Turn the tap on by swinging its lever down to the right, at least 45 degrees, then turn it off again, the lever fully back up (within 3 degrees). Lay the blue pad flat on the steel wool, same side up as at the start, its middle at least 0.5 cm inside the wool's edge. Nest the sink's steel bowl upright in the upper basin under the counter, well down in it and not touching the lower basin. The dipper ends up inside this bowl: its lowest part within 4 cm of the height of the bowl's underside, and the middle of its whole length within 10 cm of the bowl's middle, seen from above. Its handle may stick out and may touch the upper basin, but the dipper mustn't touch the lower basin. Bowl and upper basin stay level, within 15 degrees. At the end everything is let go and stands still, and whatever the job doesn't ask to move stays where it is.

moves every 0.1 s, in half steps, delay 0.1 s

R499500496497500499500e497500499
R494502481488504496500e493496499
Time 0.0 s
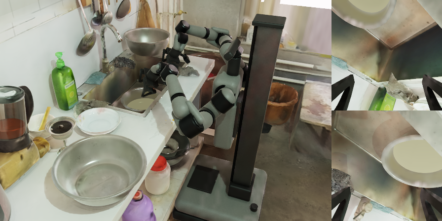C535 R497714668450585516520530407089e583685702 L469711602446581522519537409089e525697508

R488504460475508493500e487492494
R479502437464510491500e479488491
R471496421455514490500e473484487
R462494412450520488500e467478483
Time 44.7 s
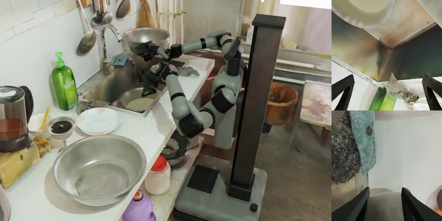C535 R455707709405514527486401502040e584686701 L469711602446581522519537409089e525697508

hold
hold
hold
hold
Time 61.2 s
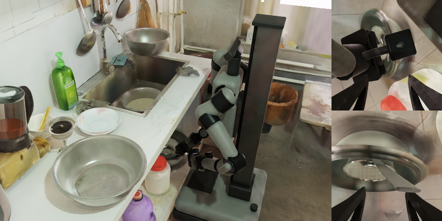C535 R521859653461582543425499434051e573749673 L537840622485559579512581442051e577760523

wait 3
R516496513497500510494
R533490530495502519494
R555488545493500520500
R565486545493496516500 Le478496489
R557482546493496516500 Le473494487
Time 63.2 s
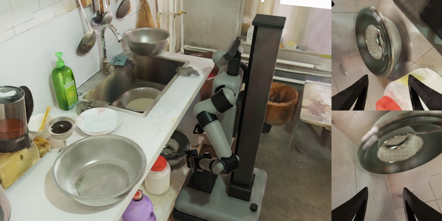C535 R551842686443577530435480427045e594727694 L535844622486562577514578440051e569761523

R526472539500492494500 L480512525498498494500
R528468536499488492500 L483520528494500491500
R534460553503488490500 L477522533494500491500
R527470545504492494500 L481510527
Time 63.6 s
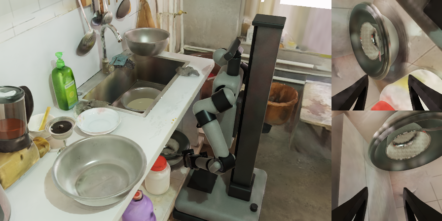C535 R557836695446579527438483423045e597717698 L530848626487565574518575437051e567764528

R521468537501492493500 L484510526498500494500
R522464534498490490500e504446505 L488516524495500493500
R529454551503490490500 L481518529495500493500
R514464546504494494500 L486508525
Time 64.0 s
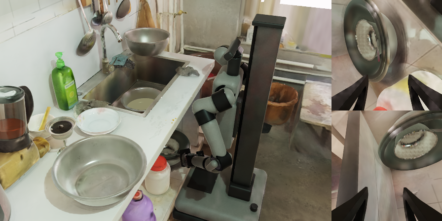C535 R562829702449583524441487420045e599707699 L526851630489568572521573435051e564766533

R515464543504494494500 L489506522499500496500
R523460540501492491500 L492510518498500494500
R530450553502492488500 L490512519497500493500
R516462539501494493500 L492506518
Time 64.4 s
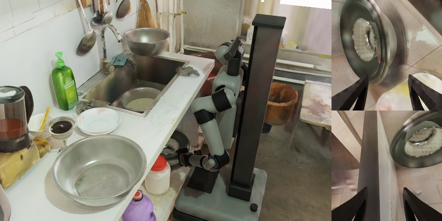C535 R567822712454585525443493418045e602697699 L524854633491570571524571433051e562768537

R509462533500494496500 L494500513
R516458535500494494500 L500498504
R520444550503496492500
R515458537502498495500
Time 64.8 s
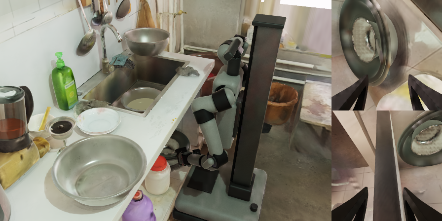C535 R570813721457587525444496417045e606688698 L523854635491570571525570433051e561768539

R512460530500498496500
R513456532499496492500
R513442549501498493500
R509456538
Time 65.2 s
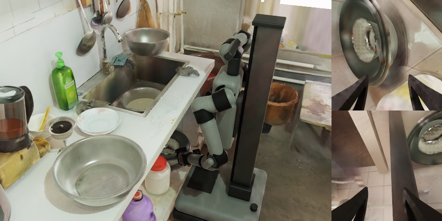C535 R573803728462589525444499417045e611680694 L523854635491570571525570433051e561768539

R502454536503500497500
R505448539
R506434552502500495500
R502454536
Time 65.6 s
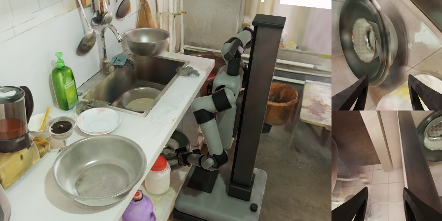C535 R574794735465590525443501418045e615675691 L523854635491570571525570433051e561768539

R503454535503500497500
R505446535500502496500
R504432548
R500448539504502499500
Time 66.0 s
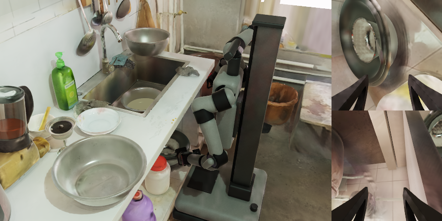C535 R574784742467591526442502419045e619671689 L523854635491570571525570433051e561768539

R504452531
R501444530500502494500
R493428542
R494446533502502499500
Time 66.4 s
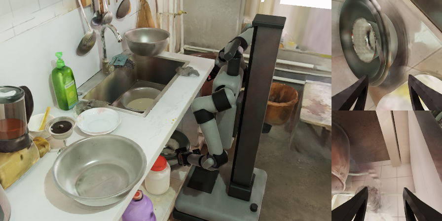C535 R574775747470591527441504420045e621669686 L523854635491570571525570433051e561768539

R501452523
R498444522499504496500
R490426534
R489444526
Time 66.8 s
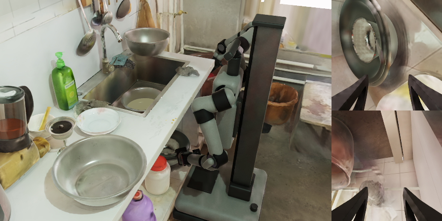C535 R573764752471592527439504421045e623667685 L523854635491570571525570433051e561768539

R493450514501502497500
R489442511
R477424518500502500500
R482446514
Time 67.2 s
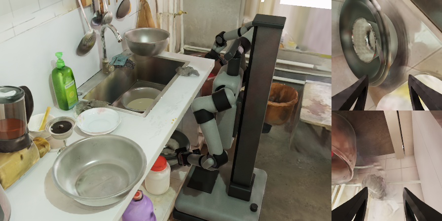C535 R570752754472592527438504422045e624666684 L523854635491570571525570433051e561768539

R481454501497498499500
R468448491495494498500
R457430494498494501500
R467450498
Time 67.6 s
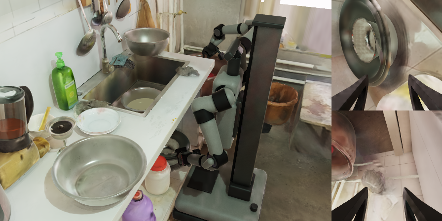C535 R566741754472593526438503422045e624664683 L523854635491570571525570433051e561768539

R471462486498496501500
R462456476496492500500
R450442473497490503500
R458458480499492503500
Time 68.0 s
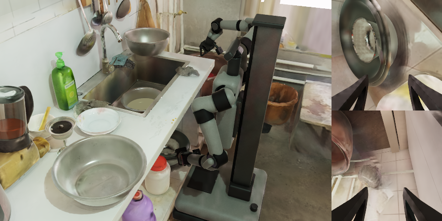C535 R559730752470592524441502419045e623663683 L523854635491570571525570433051e561768539

R460470471496492500500
R455466464496490500500
R442454457494486502500
R458466470496490501500
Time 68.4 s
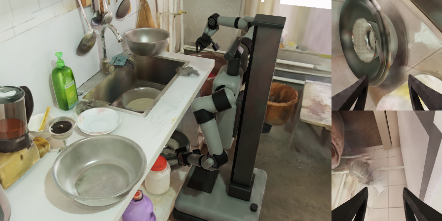C535 R551723745468593519446498416045e622662684 L523854635491570571525570433051e561768539

R459474467496490501500
R455476458496488500500
R441466448496486501500
R455476464498490501500
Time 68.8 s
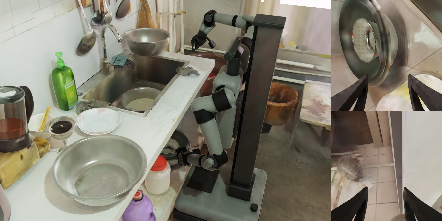C535 R544719739467593515450496413045e620661684 L523854635491570571525570433051e561768539

R460480464497490499500
R455480458496488500500
R440474447496486501500
R457482461498490501500
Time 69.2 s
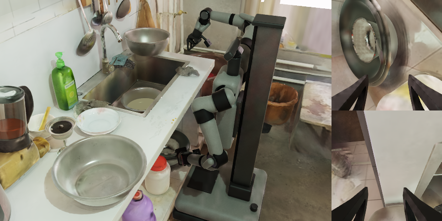C535 R536715732465593510456493410045e616660685 L523854635491570571525570433051e561768539

R457488461497488499500
R452486455497488497500
R439484445497486497500
R457486461497490499500
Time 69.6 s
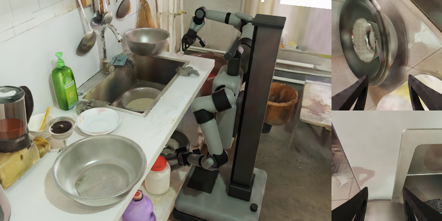C535 R525712721465594505464491407045e611659686 L523854635491570571525570433051e561768539

R459490467497492499500
R454492460497490497500
R440490447497486497500
R453492458497490499500
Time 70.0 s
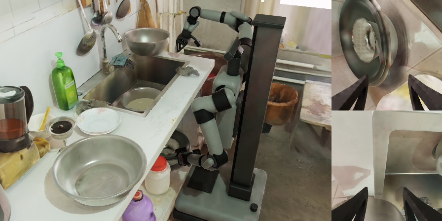C535 R518710715466594501469490405045e605658687 L523854635491570571525570433051e561768539

R455496464499492498500
R450498462499492496500
R440502447498488494500e437486489
R458502459498490494500e452486487
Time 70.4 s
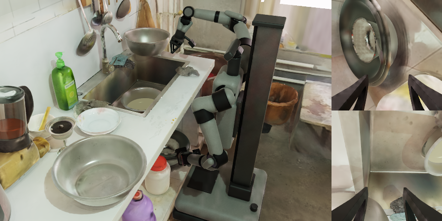C535 R508709707467594498474489404045e597657687 L523854635491570571525570433051e561768539

R457502461499490496500
R447504459497492497500
R438510447496490495500
R453508458499490496500
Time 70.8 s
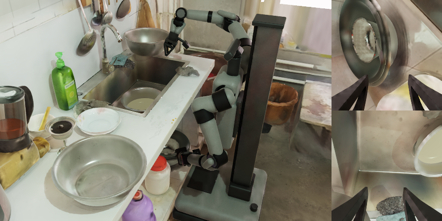C535 R498710699470595495480488403045e586656685 L523854635491570571525570433051e561768539

R457514463498492494500
R453520463497494493500e441500481
R441526450495492493500e428504475
R457522457498492494500
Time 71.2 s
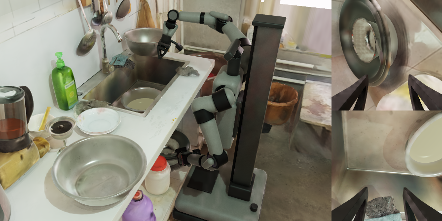C535 R489714692474596492484487402045e576656683 L523854635491570571525570433051e561768539

R459524463497494497500
R455532464495496498500
R447544454494494496500
R461530462495494498500
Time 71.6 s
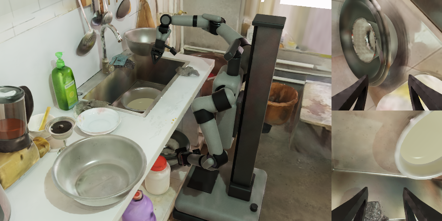C535 R481719685476596489487485402045e567658680 L523854635491570571525570433051e561768539

R466534468493496499500
R465546473492498501500e465518488
R466554468494498500500e462520487
R477554468493496499500
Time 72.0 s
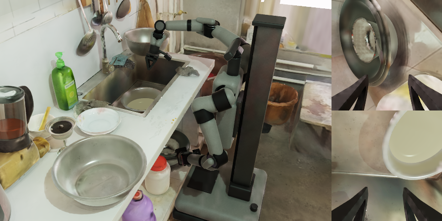C535 R475725680475595484488481403045e561662679 L523854635491570571525570433051e561768539

R480544478493500503500
R485540484493502503500
R492534486494500500500
R496532491496500500500
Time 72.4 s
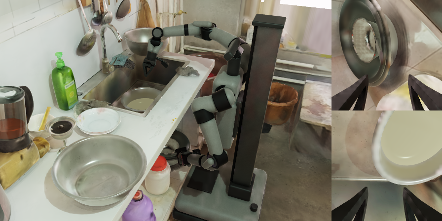C535 R471732676473594480489476404045e558665679 L523854635491570571525570433051e561768539

R499528492496500501500
R501524491
R502520495496500500500
R501520497496500500500
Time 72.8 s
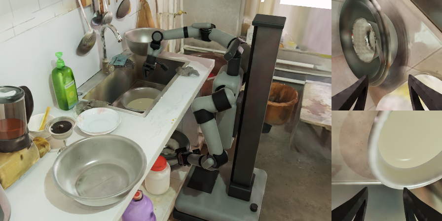C535 R470736674472593478489474404045e558667680 L523854635491570571525570433051e561768539

R503520497496500501500
R503520497496500501500
R504514499
R503510501
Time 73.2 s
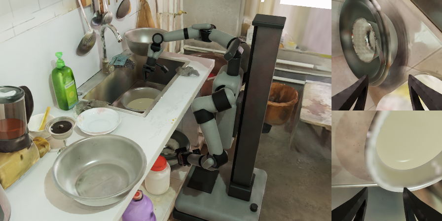C535 R470739673471592476489471405045e558668681 L523854635491570571525570433051e561768539

R503506501
R503504501
R503504501
R500504500
R503504501
R501504502
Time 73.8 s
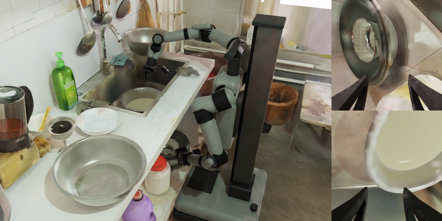C535 R470740673471592475489471405045e558669681 L523854635491570571525570433051e561768539

hold
hold
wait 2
L498514522
L496528543
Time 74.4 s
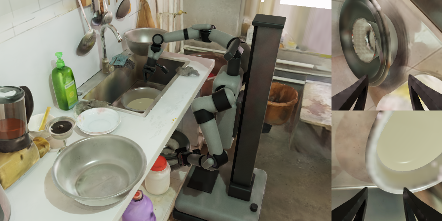C535 R470740673471592475489471405045e558669681 L523856635492571570526569433051e560769542

L493528559
L491518559
L492512544
L494510535
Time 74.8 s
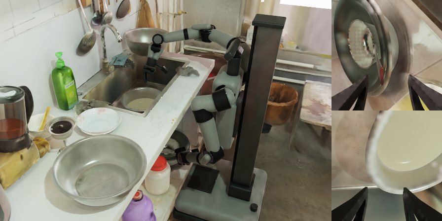C535 R470740673471592475489471405045e558669681 L522861643492571570526569432051e557771551

L495510530
L495510526
L494506522
L493502514
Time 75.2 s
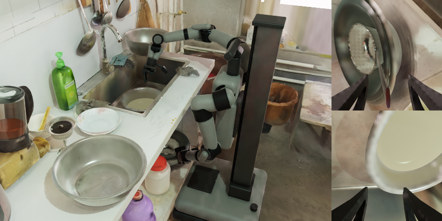C535 R470740673471592475489471405045e558669681 L523864649494571570525569433051e555771558

L490502513
L490506513
L492506512
L491504514
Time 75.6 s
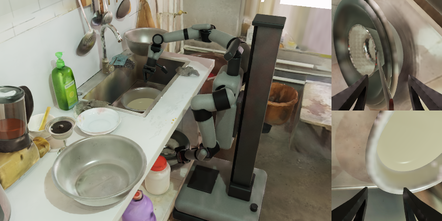C535 R470740673471592475489471405045e558669681 L523865651494571570525569432051e554771561

L491502510
L491500506
L493500503
L494500500
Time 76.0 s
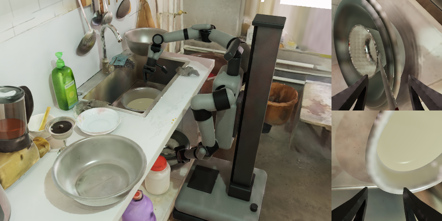C535 R470740673471592475489471405045e558669681 L523866652493571570525569433051e553771563

L494500500
L494498500
L496498500
hold
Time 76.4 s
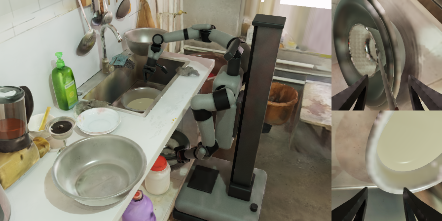C535 R470740673471592475489471405045e558669681 L522866652493571570525570433051e553771563

hold
L500500500500500500460
L500500500500500500460
L500500500500500500462
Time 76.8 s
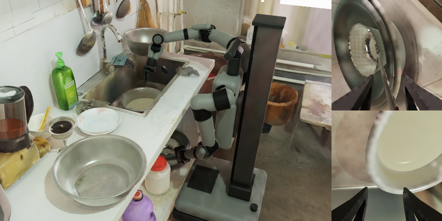C535 R470740673471592475489471405045e558669681 L522866652493571570525570433018e553771563

L500500500500500500482
L504508494496500500494
L506512489496500500495
L504510490496500500495
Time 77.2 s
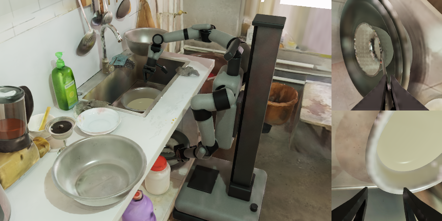C535 R470740673471592475489471405045e558669681 L521863655491568573525572435005e553771564

L504510490496500500495
L504510490
L505510491
L505510491
L503508492
L503508492
L503508492
L503508492
L503508492
L503508492
L503508492
L503508492
L503506492
L503506492
L503506492
L503490492507500501495
L501470493514500503495
L500436496523498504495
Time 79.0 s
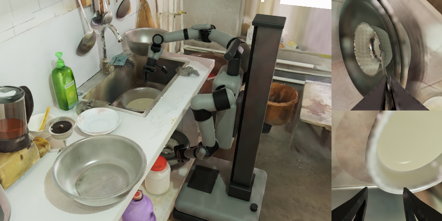C535 R470740673471592475489471405045e558669681 L521863653490568572524572435005e554771561

L499402509530498505495
L499380520526500505496
L495368526522500502496
L485364521520496503496
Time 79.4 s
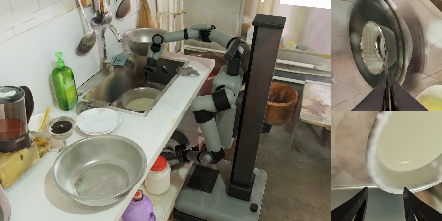C535 R470740673471592475489471405045e558669681 L521852647488565575523575439004e560770548

L475368508522490506496
L465384484523482510496
L462402465525476514496
L453422458525472514496
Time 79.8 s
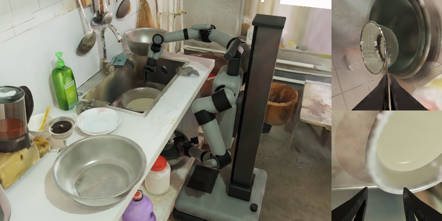C535 R470740673471592475489471405045e558669681 L516834643479560577524580445004e565768537

L456426466527474513496
L466432479526478511496
L462436474523478510496
L459440467521476509496
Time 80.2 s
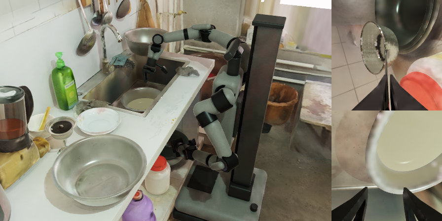C535 R470740673471592475489471405045e558669681 L509828630460554574529584455004e572764528

L460442471521480509496
L465450473517482504496
L469454476515484500496
L467458477513484499496e488486475
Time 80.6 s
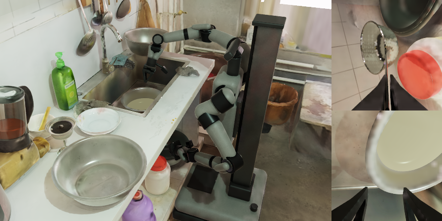C535 R470740673471592475489471405045e558669681 L504826620452553570534585459004e575762525

L479460496514492503496e478490478
L482462503512496502496
L479460506513496499496
L480462504513494499496
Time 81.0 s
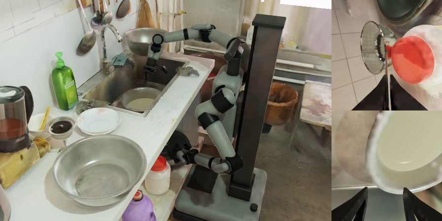C535 R470740673471592475489471405045e558669681 L501826614450557565541582461004e573759520

L480466499509494501496e479490485
L488468507511496500496e474488484
L489470511511498500496
L487470512511498500496
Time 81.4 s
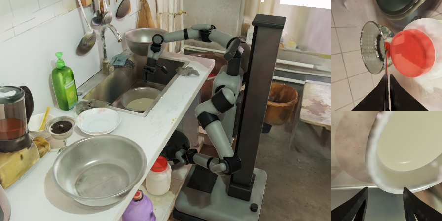C535 R470740673471592475489471405045e558669681 L499827610449559562545580460004e570757517

L487470512510498498496
L487472510510498498496e476490488
L488472513509498501496e477492492
L488470518510500504496
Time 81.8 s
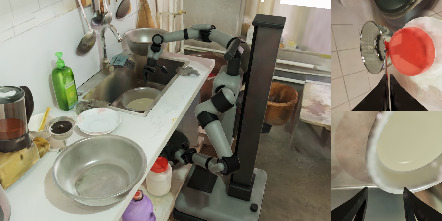C535 R470740673471592475489471405045e558669681 L499826608450562561548578460004e569756516

L491472521511500506496
L492472523512500504496
L494472522512500504496
L492472523512500504496
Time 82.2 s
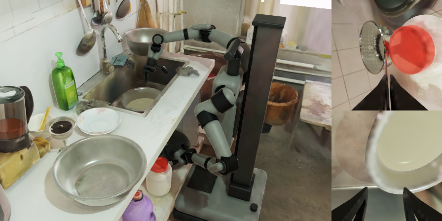C535 R470740673471592475489471405045e558669681 L498826608450562561549578460004e567755515

L493476520510500504496
L491478514509500505496
L493484509506500504496
L497488508
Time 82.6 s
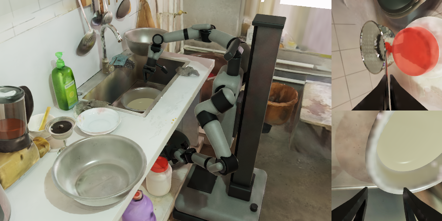C535 R470740673471592475489471405045e558669681 L498825609449560562548579462004e567755515

L500492506
L499496503
hold
hold
